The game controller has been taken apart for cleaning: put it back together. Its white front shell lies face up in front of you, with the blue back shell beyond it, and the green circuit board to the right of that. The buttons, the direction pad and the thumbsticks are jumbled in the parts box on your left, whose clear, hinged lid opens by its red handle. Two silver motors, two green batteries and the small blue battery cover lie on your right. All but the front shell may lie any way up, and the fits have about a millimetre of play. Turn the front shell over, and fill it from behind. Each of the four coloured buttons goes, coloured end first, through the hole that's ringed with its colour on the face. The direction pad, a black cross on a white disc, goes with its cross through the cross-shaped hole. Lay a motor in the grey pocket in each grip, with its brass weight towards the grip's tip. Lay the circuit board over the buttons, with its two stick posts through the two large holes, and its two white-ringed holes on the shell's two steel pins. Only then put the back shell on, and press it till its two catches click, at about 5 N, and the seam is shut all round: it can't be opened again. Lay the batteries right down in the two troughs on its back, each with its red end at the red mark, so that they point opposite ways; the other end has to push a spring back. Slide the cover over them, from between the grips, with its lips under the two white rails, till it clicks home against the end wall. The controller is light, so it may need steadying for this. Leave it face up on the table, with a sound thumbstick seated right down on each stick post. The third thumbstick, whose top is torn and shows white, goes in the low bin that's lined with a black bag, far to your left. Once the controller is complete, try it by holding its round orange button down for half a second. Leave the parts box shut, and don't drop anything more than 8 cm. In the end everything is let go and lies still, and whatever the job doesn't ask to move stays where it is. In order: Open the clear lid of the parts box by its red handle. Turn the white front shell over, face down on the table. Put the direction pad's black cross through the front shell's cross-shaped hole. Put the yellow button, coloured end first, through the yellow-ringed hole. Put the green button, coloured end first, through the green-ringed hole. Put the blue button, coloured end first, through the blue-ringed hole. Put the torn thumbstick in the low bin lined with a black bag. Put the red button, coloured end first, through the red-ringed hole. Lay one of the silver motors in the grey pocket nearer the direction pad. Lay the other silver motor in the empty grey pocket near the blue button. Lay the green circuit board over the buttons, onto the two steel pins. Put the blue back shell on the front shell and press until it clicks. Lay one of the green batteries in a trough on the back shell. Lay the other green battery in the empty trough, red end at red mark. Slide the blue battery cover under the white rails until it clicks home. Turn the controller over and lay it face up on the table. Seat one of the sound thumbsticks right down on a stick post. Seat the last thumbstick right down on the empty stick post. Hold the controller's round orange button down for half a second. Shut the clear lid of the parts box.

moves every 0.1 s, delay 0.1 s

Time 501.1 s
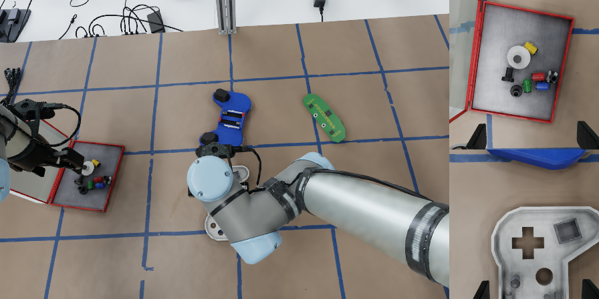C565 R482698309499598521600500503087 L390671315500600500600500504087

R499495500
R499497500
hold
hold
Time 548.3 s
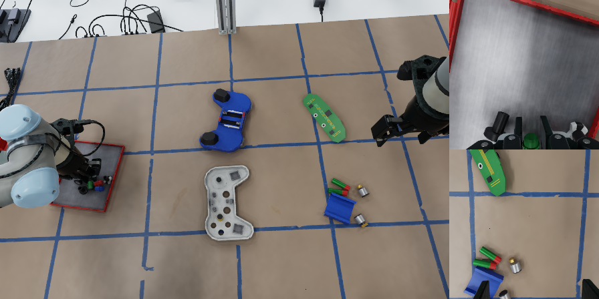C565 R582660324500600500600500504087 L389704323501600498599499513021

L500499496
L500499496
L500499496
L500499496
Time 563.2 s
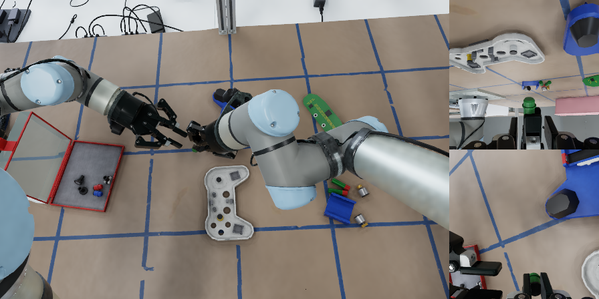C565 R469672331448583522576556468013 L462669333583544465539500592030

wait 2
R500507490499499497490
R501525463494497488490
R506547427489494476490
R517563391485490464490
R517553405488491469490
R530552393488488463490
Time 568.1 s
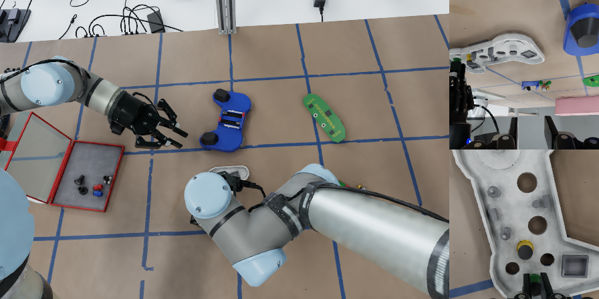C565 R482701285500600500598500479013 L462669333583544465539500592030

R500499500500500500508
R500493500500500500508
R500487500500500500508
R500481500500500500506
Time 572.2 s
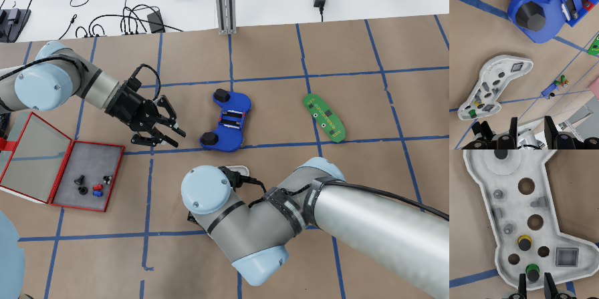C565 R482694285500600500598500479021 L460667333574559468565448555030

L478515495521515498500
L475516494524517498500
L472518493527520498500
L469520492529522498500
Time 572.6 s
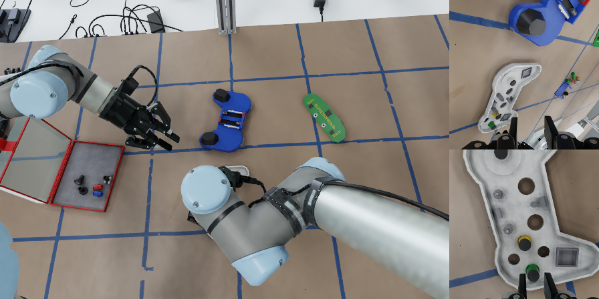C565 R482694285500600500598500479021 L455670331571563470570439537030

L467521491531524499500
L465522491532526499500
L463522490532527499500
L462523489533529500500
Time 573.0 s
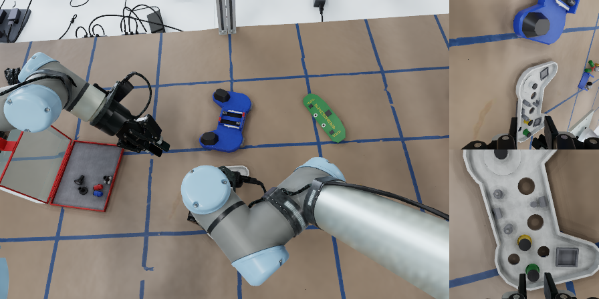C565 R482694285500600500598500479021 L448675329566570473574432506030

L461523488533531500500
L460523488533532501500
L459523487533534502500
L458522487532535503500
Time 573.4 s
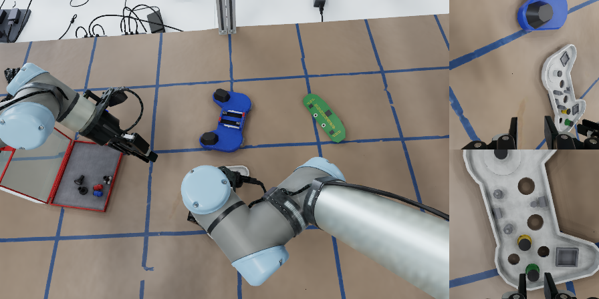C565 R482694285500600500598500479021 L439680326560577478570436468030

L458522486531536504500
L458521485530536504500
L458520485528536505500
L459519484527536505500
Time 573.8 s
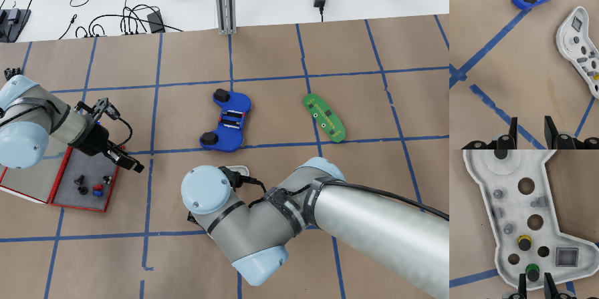C565 R482694285500600500598500479021 L429686323551584483557452434030

L460518484525536506500
L461517484523535506500
L463516484521534507500
L464515485519533507500
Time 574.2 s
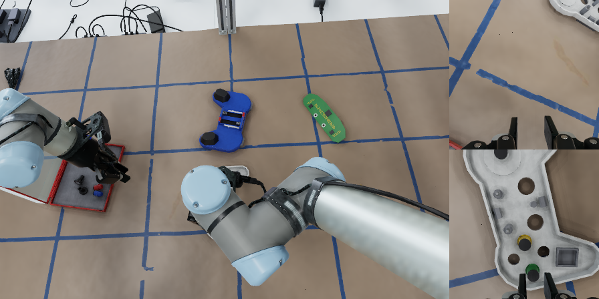C565 R482694285500600500598500479021 L420690319543590488535471411030

L466513485518532507500
L468512486516530507500
L470511486514528507500
L473509487512525507500
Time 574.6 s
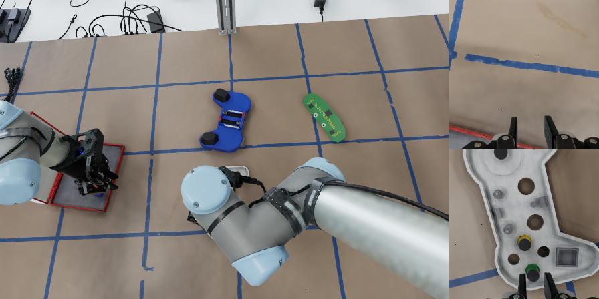C565 R482694285500600500598500479021 L412693315534594491511487401030

L476508488510523506500
L479507489508520505500
L482505491507516504500
L486504493505513504500
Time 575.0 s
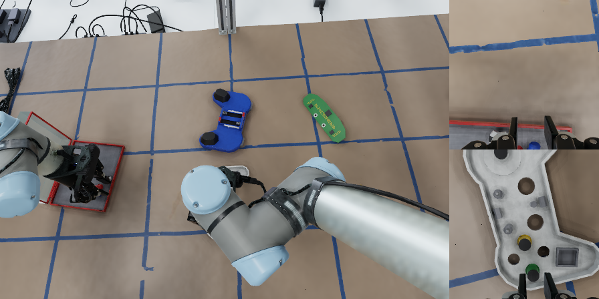C565 R482694285500600500598500479021 L406695312527596494491496400030

L490503495504509503500
L493502497502506502500
L496501498501503501500
L497501499
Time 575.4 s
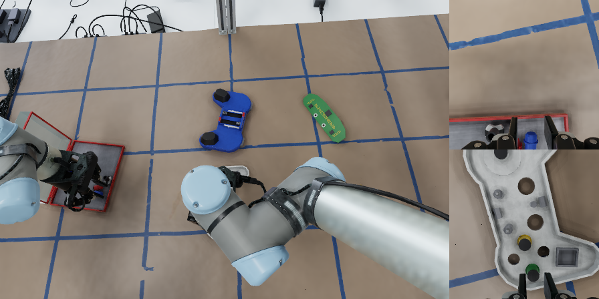C565 R482694285500600500598500479021 L403696311524597495482500402030

hold
hold
hold
hold
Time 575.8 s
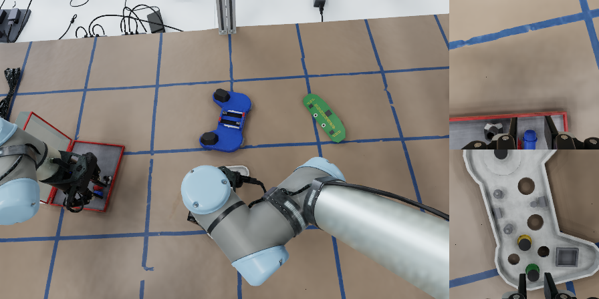C565 R482694285500600500598500479021 L403696311524597495481500402030

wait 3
L501503500500501500493
L500506500500503500493
L500509500500503500493
L500511500
L501512500
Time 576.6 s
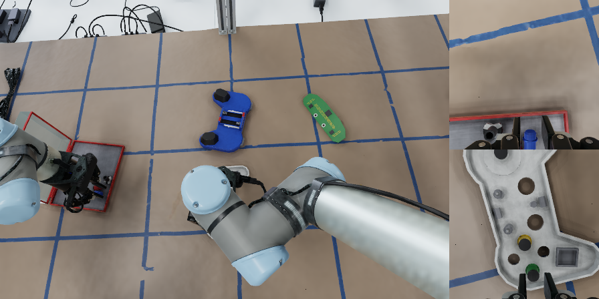C565 R482694285500600500598500479021 L402697311524597495480500402023

L501512500
L501512500
L501511500
L501510500
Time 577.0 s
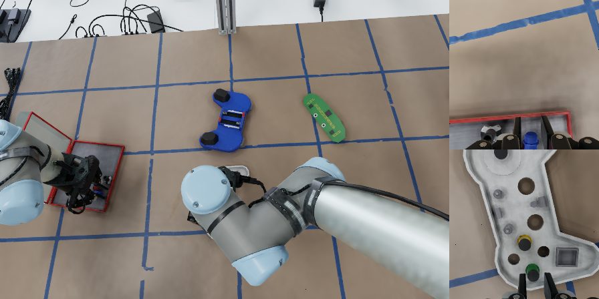C565 R482694285500600500598500479021 L402700311524597495479500402023

L501508500
L500507500
L499506500
L499504500
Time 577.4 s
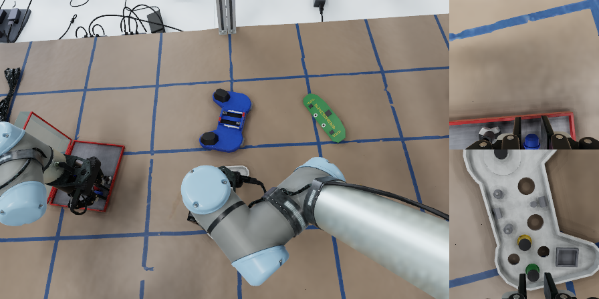C565 R482694285500600500598500479021 L402702311524597495479500402023

L498503500
L497501501
L496501501
L496500501
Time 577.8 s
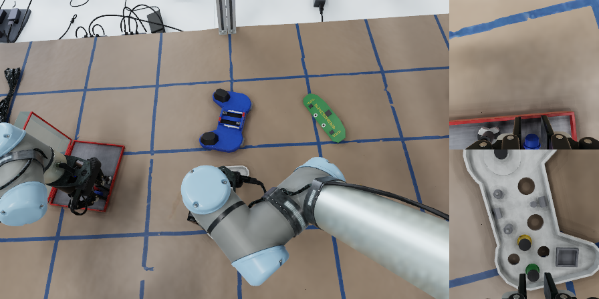C565 R482694285500600500598500479021 L402703311524597494479500402023

L495500501
L495499502
L495499501
L495499501
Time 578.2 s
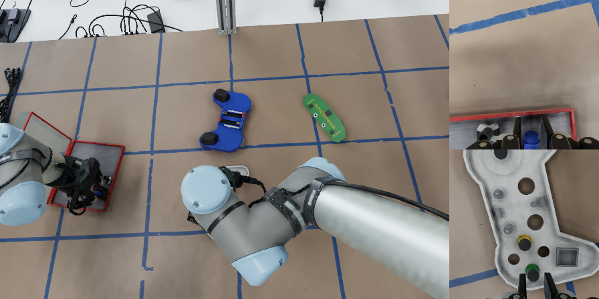C565 R482694285500600500598500479021 L401703311524597494479500402023

L496500501
L496500502
L496500502
L495499502
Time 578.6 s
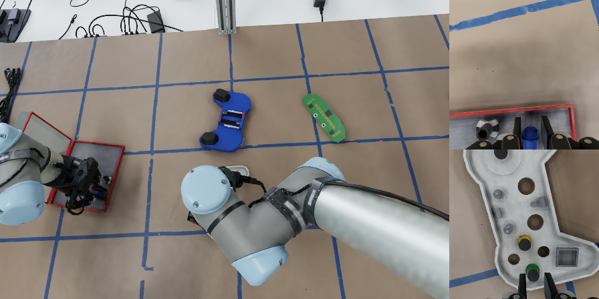C565 R482694285500600500598500479021 L400703311524597494479500402023

L496499501
L497499501
L498499501
hold
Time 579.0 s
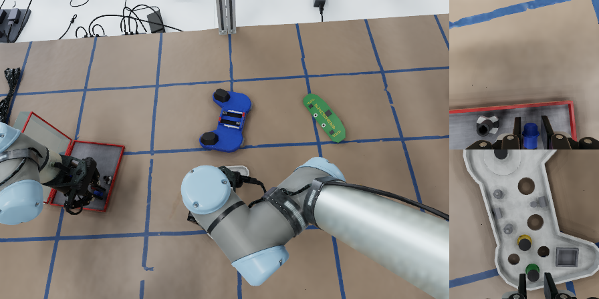C565 R482694285500600500598500479021 L399703311524597494479500402023

hold
hold
L500500501500500500477
L500500500500500500477
L500500500500500500477
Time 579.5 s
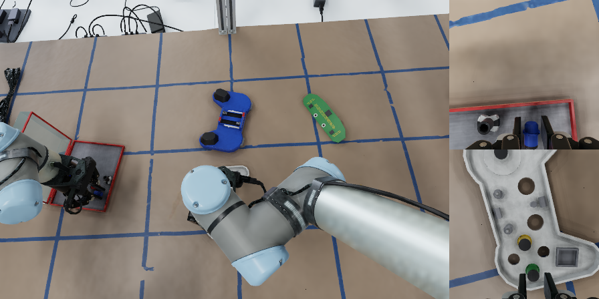C565 R482694285500600500598500479021 L399703311524597495479500402023

hold
L500500500500500500484
L500500500500500500484
L500500500500500500484
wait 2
R497499507500503503500
R488495526499511510500
R477488554498521519500
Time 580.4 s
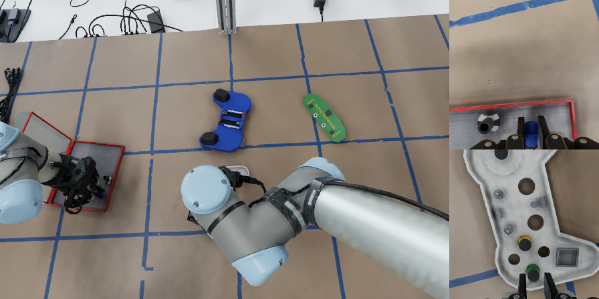C565 R481694285499600500598501478021 L399703311524597495479500402016

R468478587496531530500
R467466618495538539500
R475470600496531532500
R483461613497532535500
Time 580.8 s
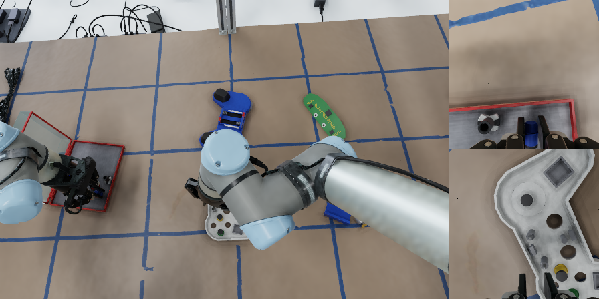C565 R474689303478597500588520457021 L399703311524597495479500402016

R494454616497531535500
R502451614498529535500
R507457596498524529500
R508469567499516520500
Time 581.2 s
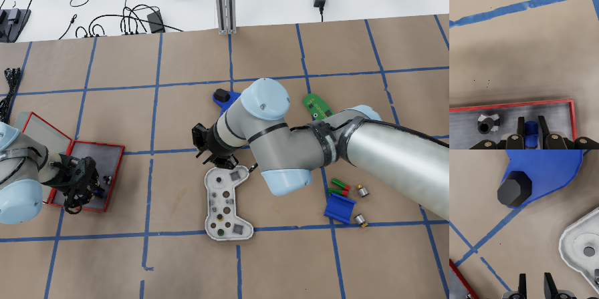C565 R471679330451587507565541436021 L399703311524597495479500402016

R507481541499509512500
R504490521500505506500
R502496510500502503500
R501499505
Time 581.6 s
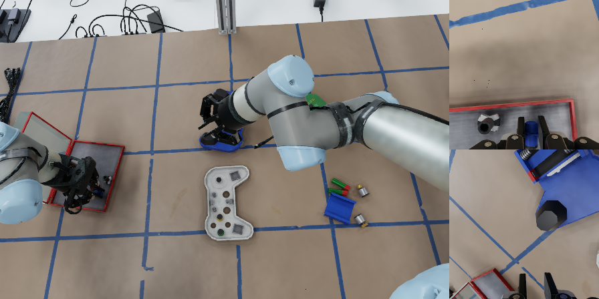C565 R472673342441580512552548429021 L399703311524597495479500402016

R500500502
hold
hold
hold
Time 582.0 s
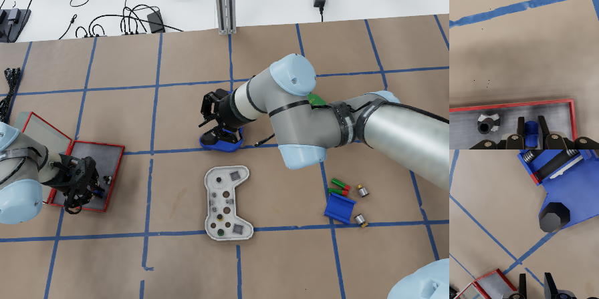C565 R473673343440579512551549429021 L399703311524597494479500402016

hold
L500494500
L500488500
L500482500
L500478500
L500478500
L500481501505506500490
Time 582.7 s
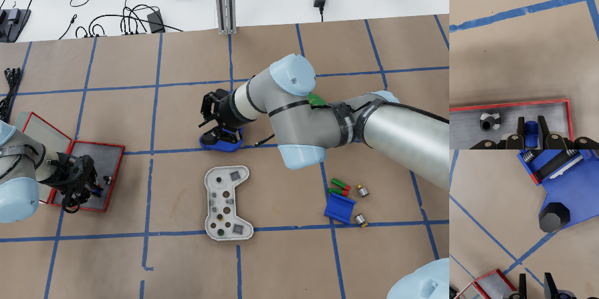C565 R473673343441579512551549429021 L399700311524597494479499402016

L500485501510512501490
L500488501514518501490
L500490501517522501490
L500491501518524501490
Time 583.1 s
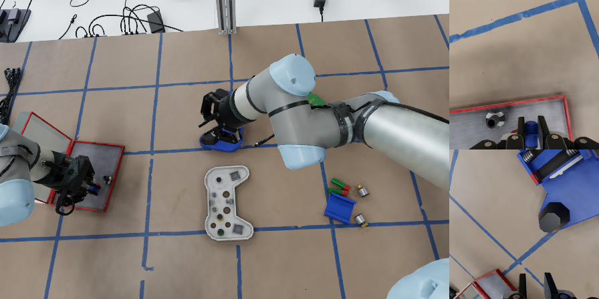C565 R473673343441580512551549429021 L399696311523597499471506404016

L500491501519525501490
L500491501519525502490
L501491501520525502490
L501493501515519502490
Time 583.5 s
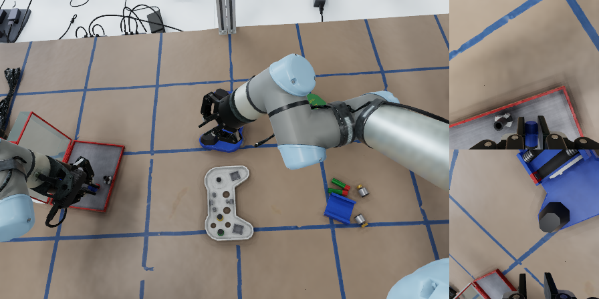C565 R473673343441580512551549429021 L399694312523597509452519414016

L501495500510513501490
L501497500506508501490
L500499500503504500490
hold
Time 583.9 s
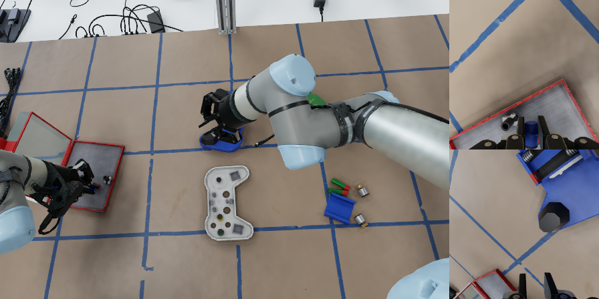C565 R473673343441580512551549429021 L399693312523596515441527424016

hold
hold
L501500501501501500490
L503500506503504501490
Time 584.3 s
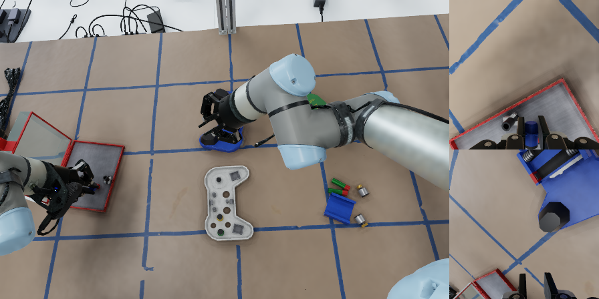C565 R473673343441580512551549429021 L399693312524596516440528425016

L506501514506508502490
L510502523510514503490
L515503532515520505490
L521503541519526507490
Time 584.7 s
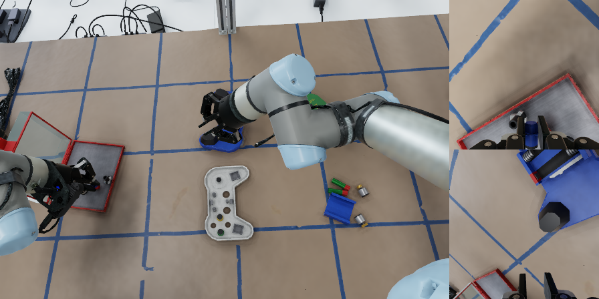C565 R473673343441580512551549429021 L400693315523595519435530430016

L527502548523532508490
L535501553527536510490
L542499556530541512490
L549496557533544514490
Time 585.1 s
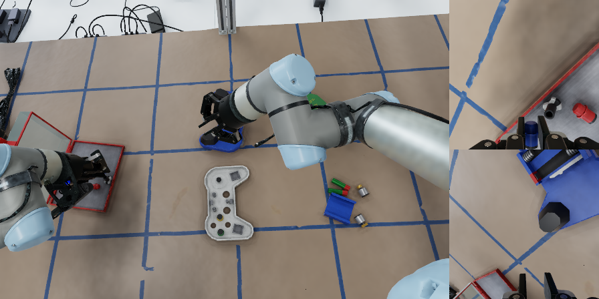C565 R473673343441580512551549429021 L406693326524592531418536455016

L557494555536546516490
L564492551538548517490
L570489545539549519490
L575487538540549520490
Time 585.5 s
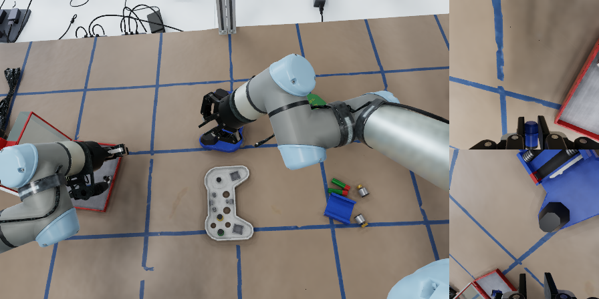C565 R473673343441580512551549429021 L418692339527584547405531499016

L579486529541548520490
L581485521541546521490
L580484512541544520490
L578484504540541520490
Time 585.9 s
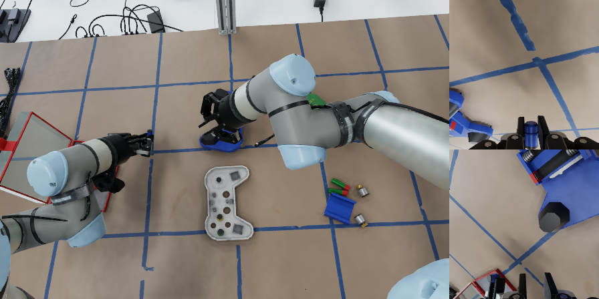C565 R473673343441580512551549429021 L436688347536570561411507545016

L574484497538537519490
L569485492535533517490
L562487489532529515490
L553489487527524513490
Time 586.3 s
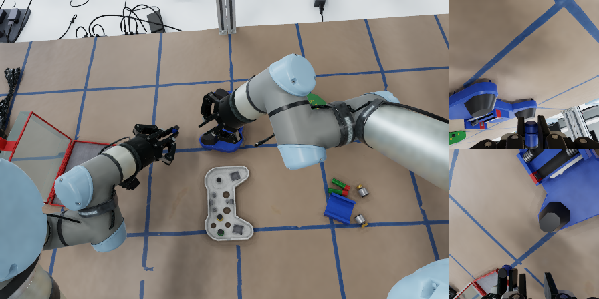C565 R473673343441580512551549429021 L454684348547556568431476568016

L542492488522519510490
L531494490516514507490
L520497493510509505490
L512499496506505503490
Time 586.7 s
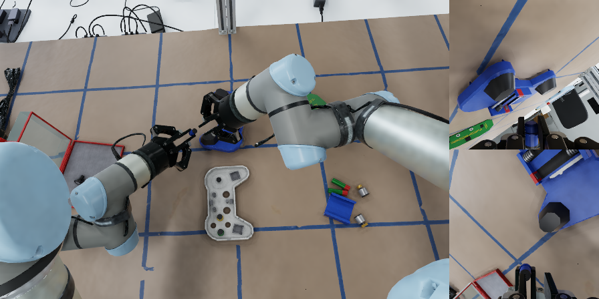C565 R473673343441580512551549429021 L465682345554547570446456572016

L507500498503502501490
L504501499
L502501500
L501502500
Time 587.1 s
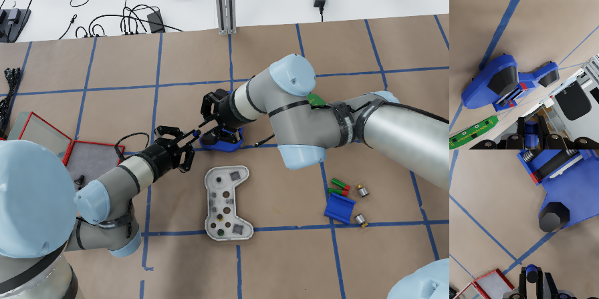C565 R473673343441580512551549429021 L467681344555545570449452571016

hold
hold
hold
hold
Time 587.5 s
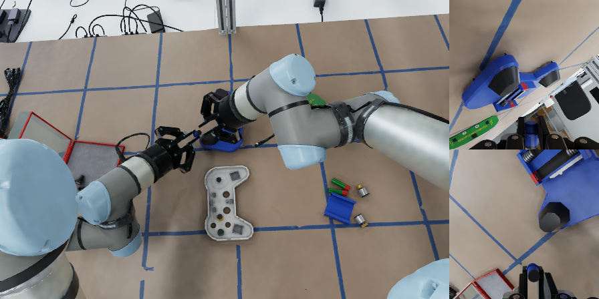C565 R473673343441580512551549429021 L467682344555545570449452571016

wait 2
R499502500500500500507
R497504501500500500507
R496506501500500500507
R495508501500500499507
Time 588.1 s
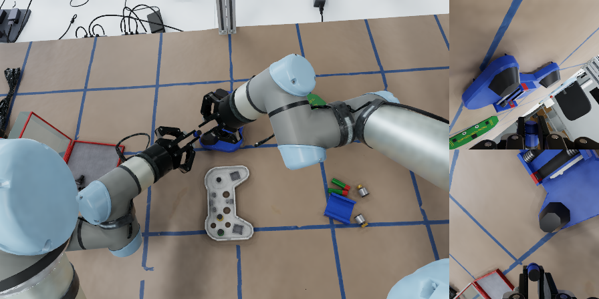C565 R472673343441580512551549429023 L467682344555545570449452571016

R495507501
R495507501
R495506500
R495506500
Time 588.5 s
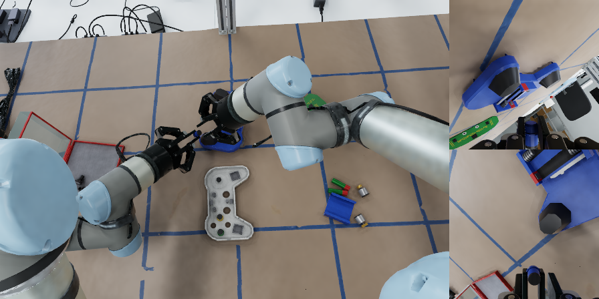C565 R471675344441580512551549429028 L467682344555545570449452572016

R496506500
R496505501
R496505501
R496504501
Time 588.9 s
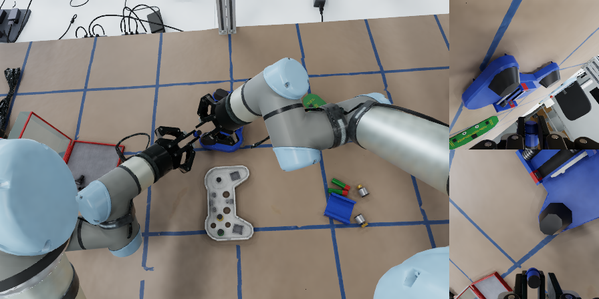C565 R471676344441580512551549429028 L467682344555545570449452571016

R497504500
R497504500
R497504500
R497504500
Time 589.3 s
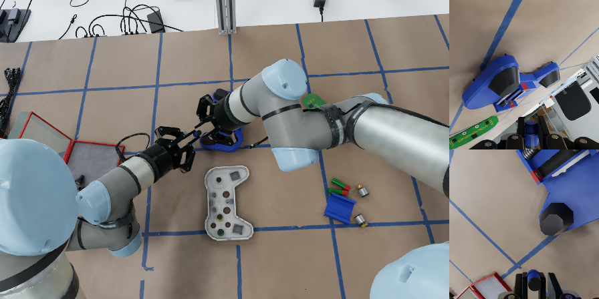C565 R470677344441580512551549429028 L467682344555545570449452571016

R497504501
R497504501
R497504501
R497504500
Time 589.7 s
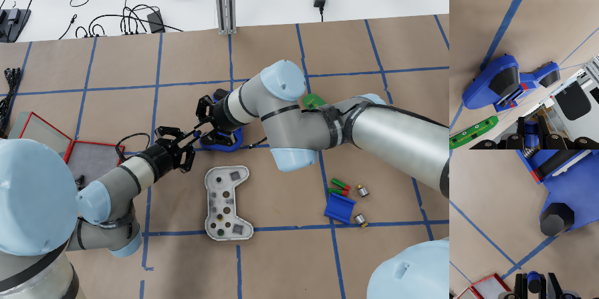C565 R469677344441580512551549429028 L467682344555545570449452571016

R497503500
R498502500
R499502500
hold
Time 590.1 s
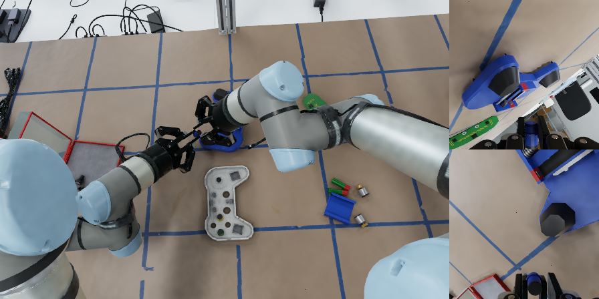C565 R469678344441580512551549429028 L467682344555545570449452571016

hold
R499501500500500500473
R499500500500500500473
R499500500500500500473
hold
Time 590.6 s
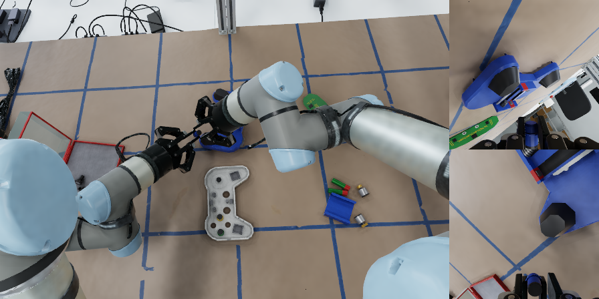C565 R469678344441580512551548429022 L467682344555545570449452571016

R500499500500500500483
R500499500500500500487
R500499500500500500487
R500500500500500500487 L501500500500500500514
